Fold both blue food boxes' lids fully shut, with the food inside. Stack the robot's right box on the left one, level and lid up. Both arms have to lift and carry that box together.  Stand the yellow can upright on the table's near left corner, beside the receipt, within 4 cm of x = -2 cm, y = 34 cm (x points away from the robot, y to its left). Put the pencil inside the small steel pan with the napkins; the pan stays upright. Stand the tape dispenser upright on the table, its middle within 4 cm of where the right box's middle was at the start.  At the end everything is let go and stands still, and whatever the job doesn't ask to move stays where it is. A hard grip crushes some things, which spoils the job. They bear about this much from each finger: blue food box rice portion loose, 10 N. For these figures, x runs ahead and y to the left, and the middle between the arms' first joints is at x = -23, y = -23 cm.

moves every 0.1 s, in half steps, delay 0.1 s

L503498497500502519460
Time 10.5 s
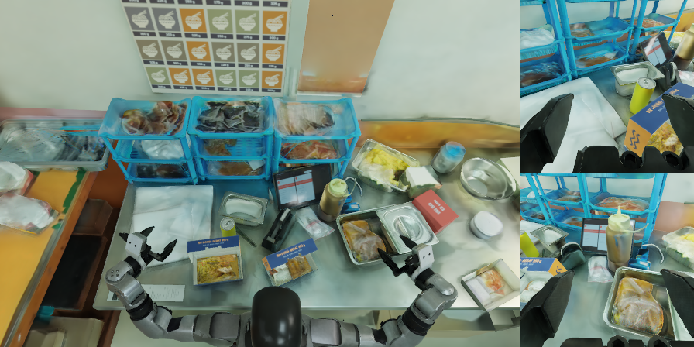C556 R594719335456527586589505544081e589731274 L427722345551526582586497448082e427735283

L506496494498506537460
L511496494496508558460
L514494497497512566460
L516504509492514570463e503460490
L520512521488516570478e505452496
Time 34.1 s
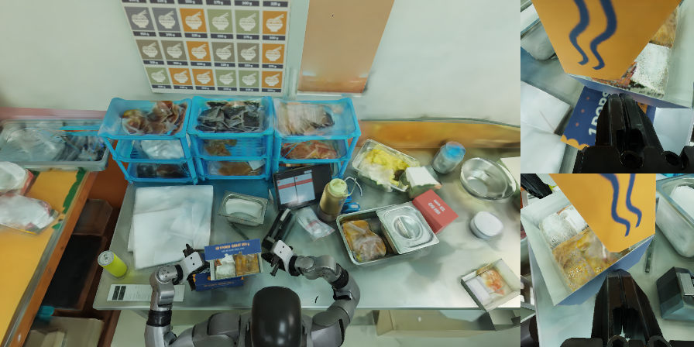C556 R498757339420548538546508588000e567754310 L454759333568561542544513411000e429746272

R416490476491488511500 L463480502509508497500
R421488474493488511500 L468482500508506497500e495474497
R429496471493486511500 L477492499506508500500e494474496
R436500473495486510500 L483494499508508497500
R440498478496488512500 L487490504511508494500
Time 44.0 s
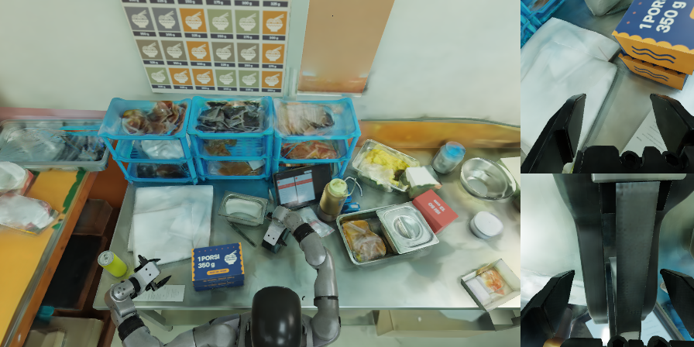C556 R520776376507596527415492552081e541724326 L421756329551561561559527424059e429728266

hold
hold
hold
R500500500500500500461
R500500500500500500461
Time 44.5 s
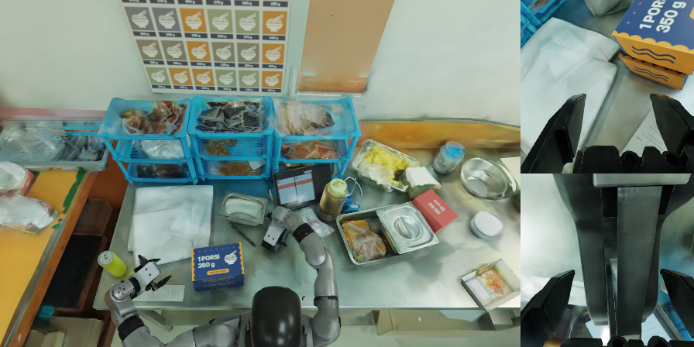C556 R520776376508596527415492552069e541724326 L421756329551561561559527424059e429728266

R500500500500500500474
R500500500500500500484
R501500502500500500484
R500500500500500500484
hold
hold
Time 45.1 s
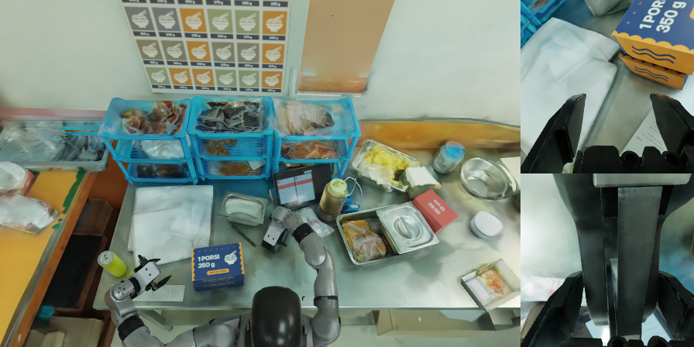C556 R520776376508596527415492552059e541724326 L421756329551561561559527424059e429728266

hold
hold
R500482500503502501490
R499464498
R499458485
R497452478506502504490
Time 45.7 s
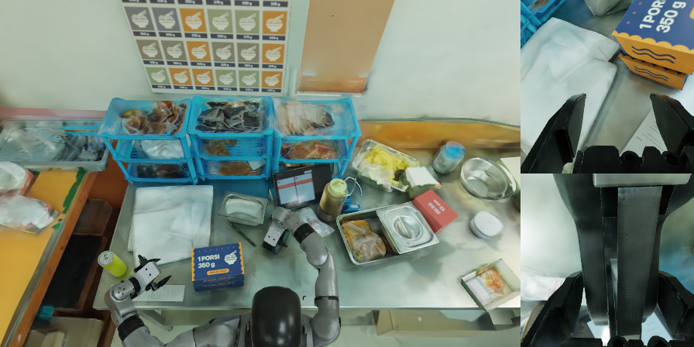C556 R521775374510596525415495552059e544723326 L421756329551561561559527424059e429728266

R494458464508500506490
R490466453506498506490
R492470439506498504490
R497470434506498506490
R505470427508498506490
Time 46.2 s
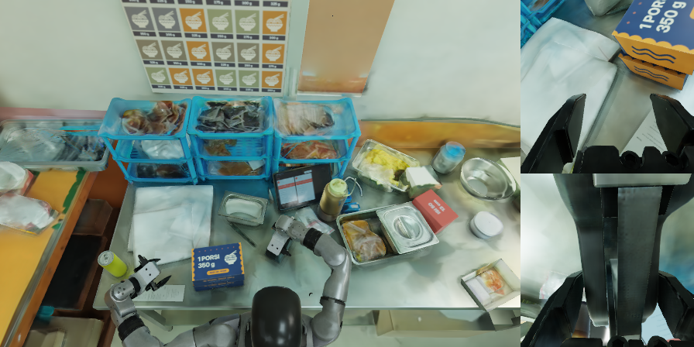C556 R524772362510596526415494553059e555717323 L421756329551561561559527424059e429728266

R507472420506498506490
R508478417506498506490
R508486419506496506490
R507502434506496504490
R504516450506496504490
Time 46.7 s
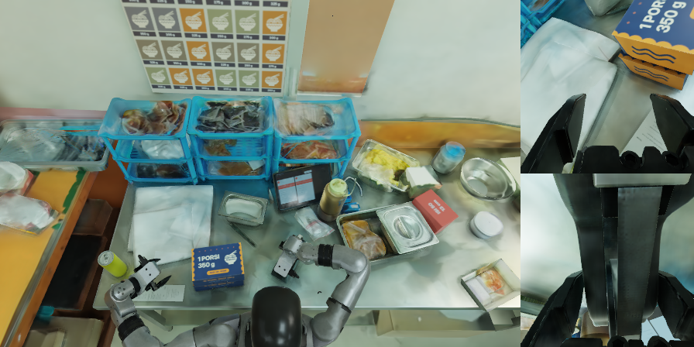C556 R529771344509596525415494553059e565714318 L421756329551561561559527424059e429728266

R498524475505498503490
R501524491
R496508506505500503490
R493498511506498504490
R493498511506498504490
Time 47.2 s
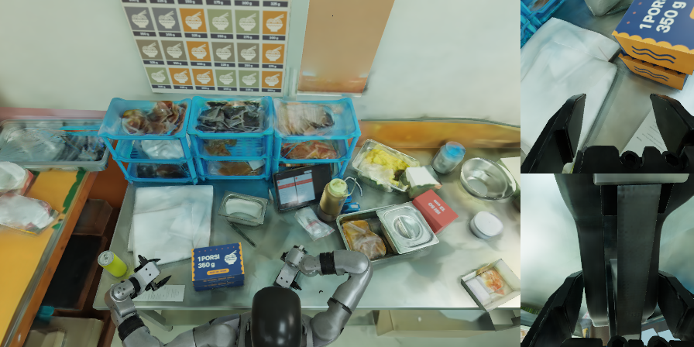C556 R530776339509597524415495552059e567715317 L421756329551561561559527424059e429728266

R493498511506500504490
R492498509506500504490
R492498509506500504490
R492498509506500504490
R492498509506500504490
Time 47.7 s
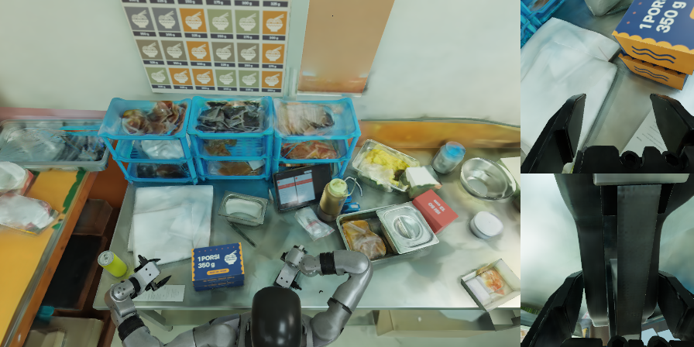C556 R530776339509597525415494552059e567715317 L421756329551561561559527424059e429728266

R492498509
R492498509504500505522
R492498509503500503522
R494496508503498503517
R496498501
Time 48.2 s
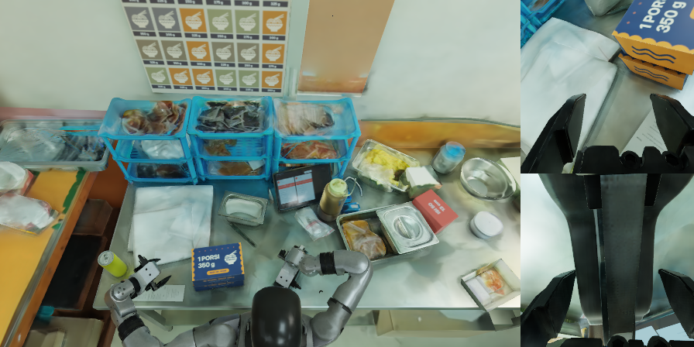C556 R529775340508596527415492552080e567715317 L421756329551561561559527424059e429728266

hold
hold
hold
hold
hold
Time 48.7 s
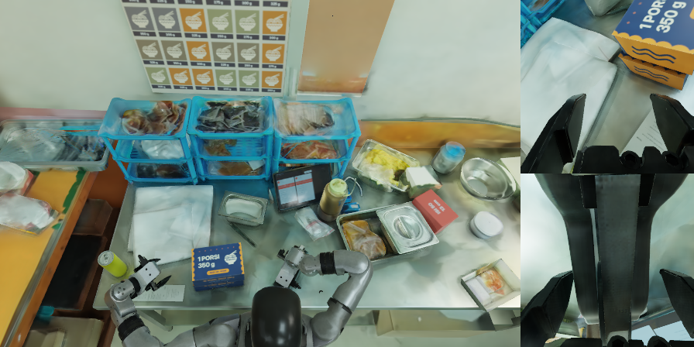C556 R529775340507596527415491552080e567715317 L421756329551561561559527424059e429728266

R501486496
R499472490
R497450484
R494438477
R495422474
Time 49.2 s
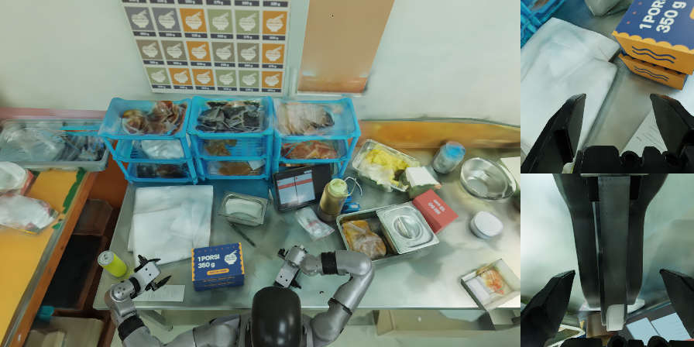C556 R529768339507596528415491552080e567712316 L421756329551561561559527424059e429728266

R495414472
R495442480
R496476487
R501498496
hold
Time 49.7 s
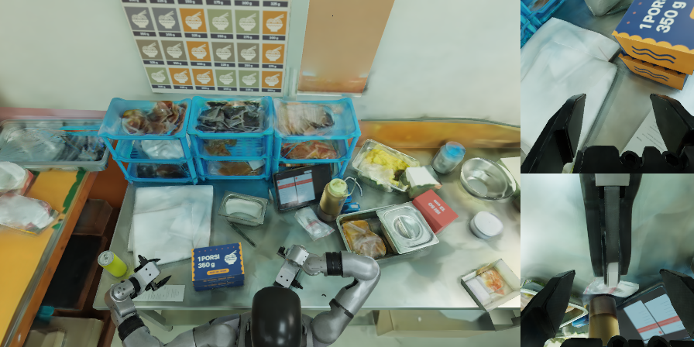C556 R528757336507596528414491551080e568706313 L421756329551561561559527424059e429728266

hold
hold
R480494503503486501460
R460488507509470501460
R434492518515452501460
R417498528522442503476
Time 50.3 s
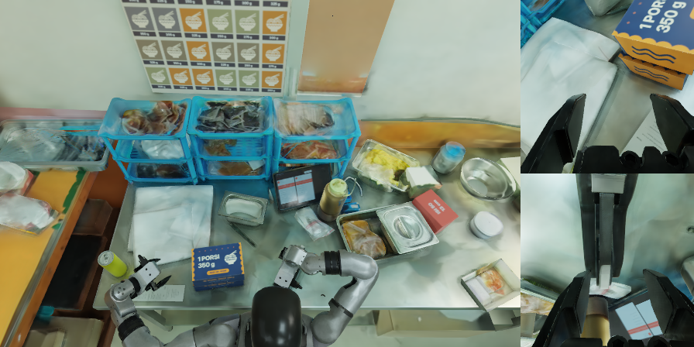C556 R523756337502595531408490539036e565707315 L421756329551561561559527424059e429728266

R407512538524438502488
R409524543525440500500e446510533
R417532547527440497500
R426536548526440495500
R438534548528438495500
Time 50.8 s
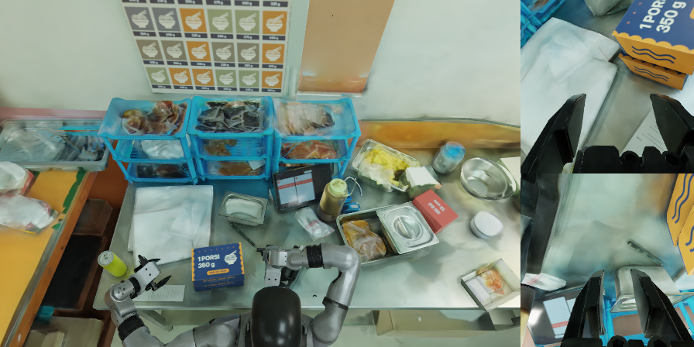C556 R502761345483589543401486491025e555709321 L421756329551561561559527424059e429728266

R450534546527438493500
R470528544527438491500
R484526539527438491500
R501520535526438489500e515516501
R510516530526438489500
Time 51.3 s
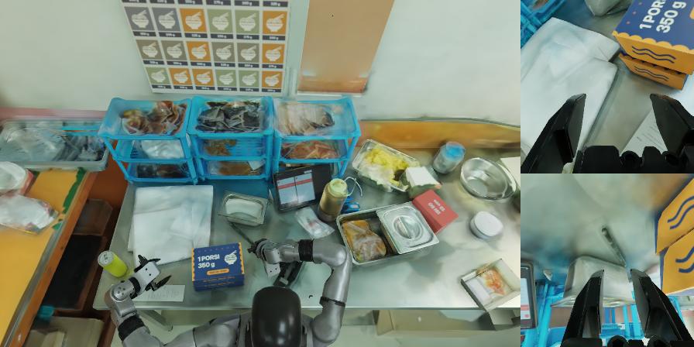C556 R495767353465581547416495446025e552712323 L421756329551561561559527424059e429728266

R513508521518458492500
R506500511509478495500
R503502501501494497500
hold
hold
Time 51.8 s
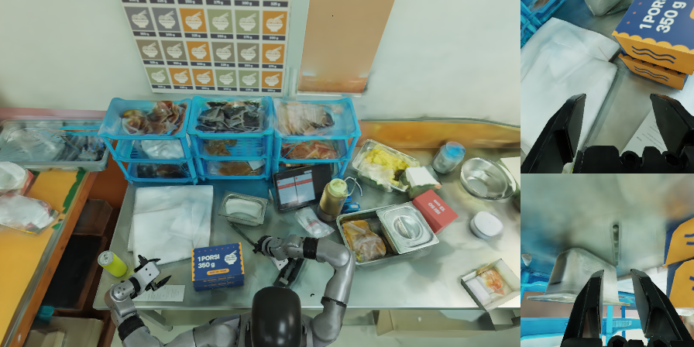C556 R497768356460579546427502432025e554714323 L421756329551561561559527424059e429728266

hold
R494512506503498501500
R487526511
R481540519504496505500
R479544524504496505500
R480546528506496506500
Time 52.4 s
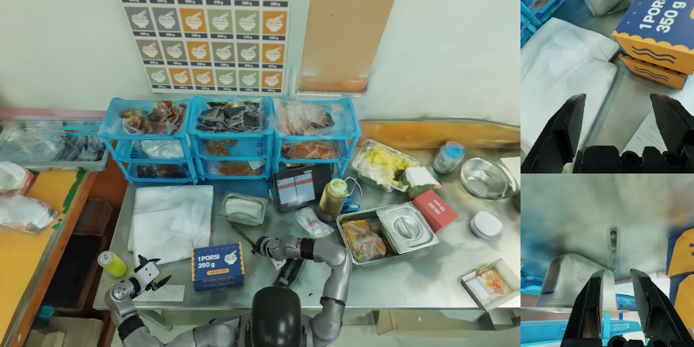C556 R494775358457578545428501430025e552718324 L421756329551561561559527424059e429728266

R477544527506498506500
R484538522506498504500
R487532519
R492524513
R492522509
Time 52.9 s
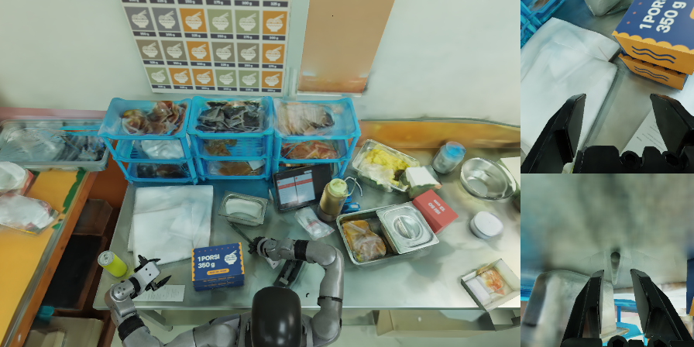C556 R491783362454576547430501429025e548724326 L421756329551561561559527424059e429728266

R496514506
R497506503
hold
R499504498
R499504498
